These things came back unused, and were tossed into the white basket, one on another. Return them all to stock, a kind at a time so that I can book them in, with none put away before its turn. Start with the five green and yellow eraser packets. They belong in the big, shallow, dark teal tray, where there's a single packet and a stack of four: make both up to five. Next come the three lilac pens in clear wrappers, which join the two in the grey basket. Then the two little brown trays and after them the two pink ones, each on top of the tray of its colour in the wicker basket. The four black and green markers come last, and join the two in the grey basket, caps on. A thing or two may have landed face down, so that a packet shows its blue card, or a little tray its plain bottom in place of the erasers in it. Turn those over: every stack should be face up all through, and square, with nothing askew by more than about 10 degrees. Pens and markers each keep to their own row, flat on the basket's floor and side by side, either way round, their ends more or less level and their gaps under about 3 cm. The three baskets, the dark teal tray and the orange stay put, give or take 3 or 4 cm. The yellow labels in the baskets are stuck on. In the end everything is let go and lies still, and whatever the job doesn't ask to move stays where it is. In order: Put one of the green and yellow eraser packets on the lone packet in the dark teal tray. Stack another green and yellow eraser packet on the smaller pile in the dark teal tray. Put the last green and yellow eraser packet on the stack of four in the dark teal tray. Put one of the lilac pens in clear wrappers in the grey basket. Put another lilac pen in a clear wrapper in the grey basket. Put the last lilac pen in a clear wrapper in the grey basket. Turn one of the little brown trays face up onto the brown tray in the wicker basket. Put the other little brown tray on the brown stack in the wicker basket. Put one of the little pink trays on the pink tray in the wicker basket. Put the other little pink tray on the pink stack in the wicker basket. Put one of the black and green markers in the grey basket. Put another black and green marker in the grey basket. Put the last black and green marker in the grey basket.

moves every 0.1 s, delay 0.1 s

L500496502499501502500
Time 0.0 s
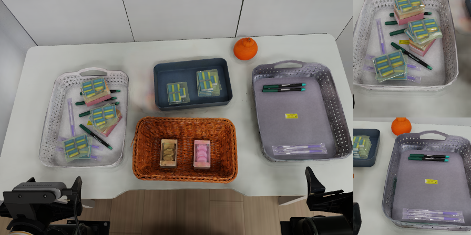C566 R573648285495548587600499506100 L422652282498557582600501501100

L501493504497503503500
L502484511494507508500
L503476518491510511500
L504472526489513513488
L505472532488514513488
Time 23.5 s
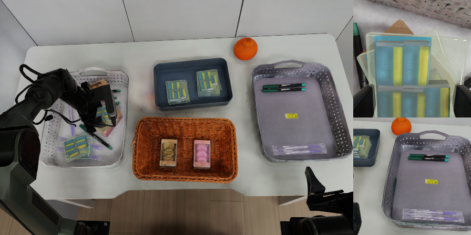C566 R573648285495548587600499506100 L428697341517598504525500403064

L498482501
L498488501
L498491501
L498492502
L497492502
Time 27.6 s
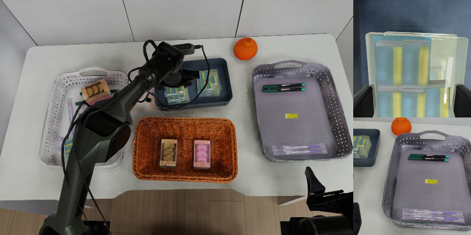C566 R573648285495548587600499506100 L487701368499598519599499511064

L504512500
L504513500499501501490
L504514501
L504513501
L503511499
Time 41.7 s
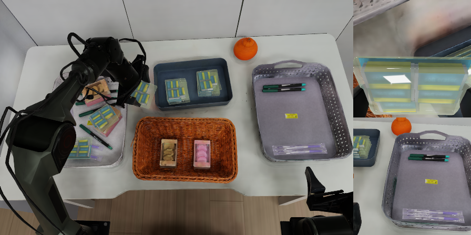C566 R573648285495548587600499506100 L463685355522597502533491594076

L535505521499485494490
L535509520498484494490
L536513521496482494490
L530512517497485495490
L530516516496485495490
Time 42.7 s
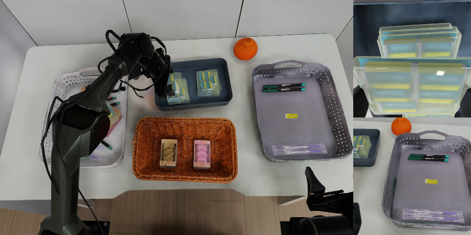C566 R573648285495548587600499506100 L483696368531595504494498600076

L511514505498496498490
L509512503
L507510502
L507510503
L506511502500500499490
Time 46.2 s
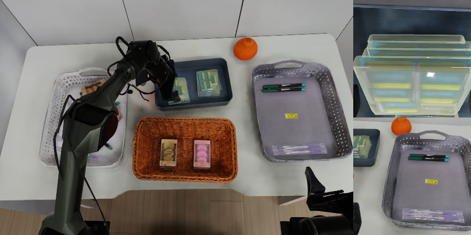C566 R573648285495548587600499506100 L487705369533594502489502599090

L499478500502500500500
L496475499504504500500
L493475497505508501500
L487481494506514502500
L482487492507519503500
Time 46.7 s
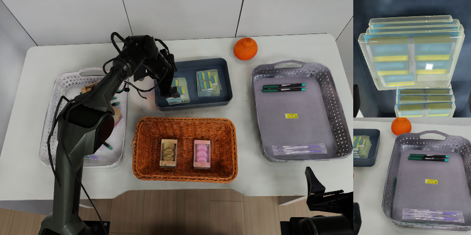C566 R573648285495548587600499506100 L486697369534594505494496600090

L478490492508522504500
L477490493509522504500
L477489494509522504500
L477488495510522504500
L478488496511522504500
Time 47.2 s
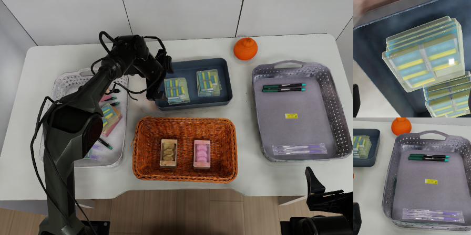C566 R573648285495548587600499506100 L480693364532595504525487596090

L477488496511522504500
L477489496511522504500
L476490496511523504500
L476491496511523504500
L476492495511523504500
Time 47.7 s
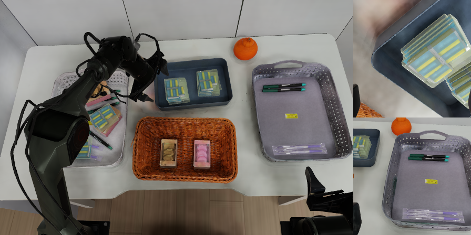C566 R573648285495548587600499506100 L473688361531595506554477581090

L476493495510522504500
L476494495510522504500
L475495494510522504500
L475497494510523505500
L475498494510523505500
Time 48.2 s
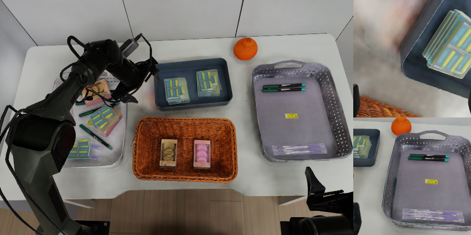C566 R573648285495548587600499506100 L465686357530595508578471556090

L475498494509523505500
L475498494509522505500
L474499493509522505500
L474499493509523505500
L474499493510523505500
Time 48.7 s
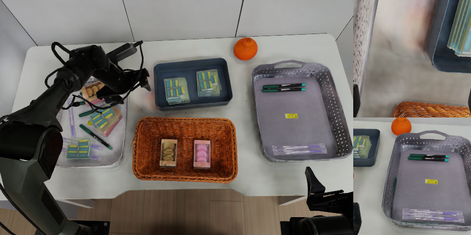C566 R573648285495548587600499506100 L456685353528596510593471524090

L474499493509523505500
L474499493509522505500
L475500493509522505500
L475501493509523505500
L475501493509523506500
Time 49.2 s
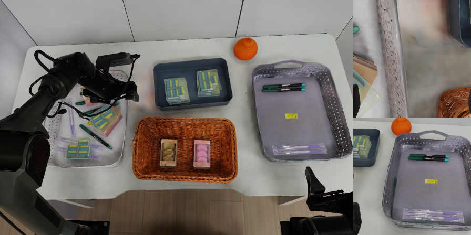C566 R573648285495548587600499506100 L448685350526596511596475493090

L475501493509523506500
L474502493508522506500
L474503492508523506500
L473504492507523506500
L474504492507523506500
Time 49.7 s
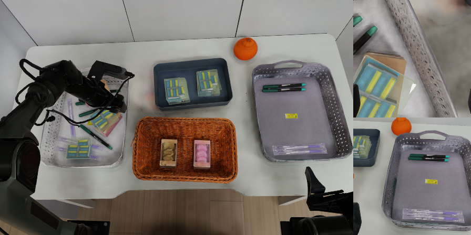C566 R573648285495548587600499506100 L439687345524596513588484456090

L475504492507522506500
L477503492507520505500
L481502494505515504500
L484502496504513504500
L487502497503510503500
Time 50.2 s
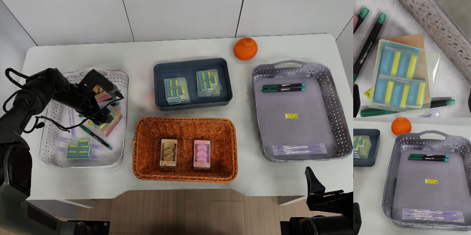C566 R573648285495548587600499506100 L430688341522596514573494432090

L488502497503509503500
L488501496503508503500
L489501497503506502500
L489501497502506502500
L489501497502507502500
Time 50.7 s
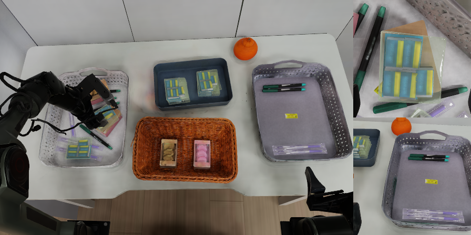C566 R573648285495548587600499506100 L427689340521597515565498424090

L492501498501504502500
L495500499
L496500500
L496500500
L496500500
L496500500
L497500500
L498500500
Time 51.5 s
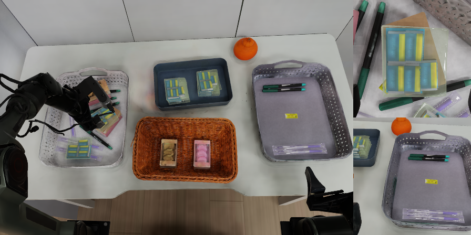C566 R573648285495548587600499506100 L425689339521597515560500420090

hold
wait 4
L500503500
L501506501
L503514503
L505521504
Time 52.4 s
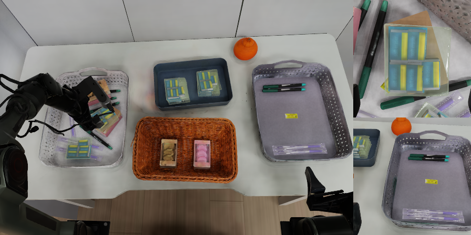C566 R573648285495548587600499506100 L425689340520597516560501420090

L506527503
L507530503
L508527502
L507524501
L506518500
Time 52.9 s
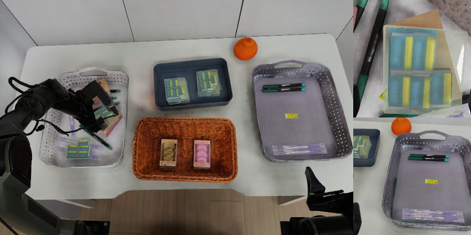C566 R573648285495548587600499506100 L425698341519597517562502421090

L505514499
L505509499
L505507498
L505505498
L505505498
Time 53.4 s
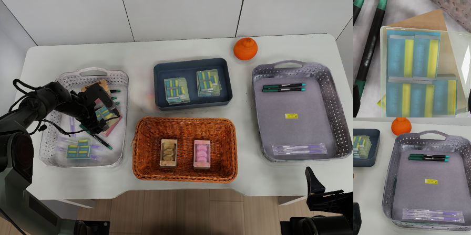C566 R573648285495548587600499506100 L425701341519597517561502421090

L505505498
L505505498
L505504498
L503503499
L502502499500501500466
L500501500501501500466
L500500500501500500480
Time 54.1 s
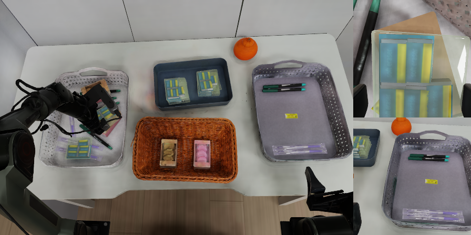C566 R573648285495548587600499506100 L426702341520597516561501420077

L500500500500500500493
L499500500500499500493
L499500500500500500493
L499495500
L499491500
L500483500
L499474501
L499472502
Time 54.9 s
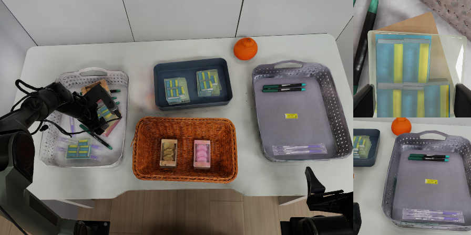C566 R573648285495548587600499506100 L427701340520597516560500420064

L499475502
L498483502
L499488502
L499491502
L498492502
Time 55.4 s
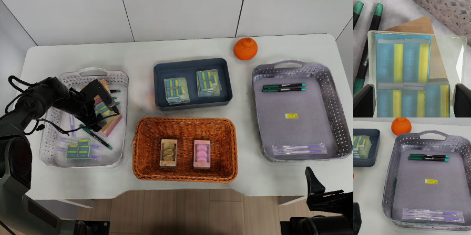C566 R573648285495548587600499506100 L427696341520597515560500420064

L499492502
L499492502
L499493502
L499496501
L500498501
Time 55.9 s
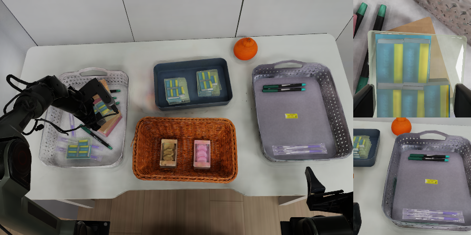C566 R573648285495548587600499506100 L426694341520597516560501420064

hold
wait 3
L506497503500497500490
L513494506499495500490
L524489510498491500490
L532485513498489500490
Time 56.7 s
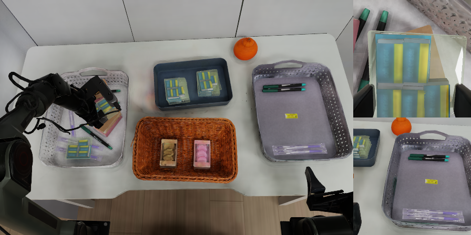C566 R573648285495548587600499506100 L429692343519597517563501422064

L533485513498487500490
L535488513497486500490
L535492513496485500490
L537494514496484500490
L538497514496482501490
